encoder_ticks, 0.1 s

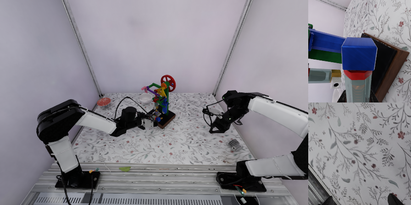R joints 8 75 58 -67 -21 -42, 222 -316 144, 9 37 -93, 76 -63 -17, 63. L joints -47 103 44 38 2 69, 323 40 127, 61 -71 -35, -49 1 -87, 24. Camera -176 4 666, 77 2 -64, 1 -100 -2
2143,2897,2713,1284,1811,1572,63,1515,3224,2547,2477,2071,2829,24

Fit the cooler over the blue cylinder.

2090,2951,2753,1220,1926,1614,70,1526,3279,2499,2687,2042,2911,0
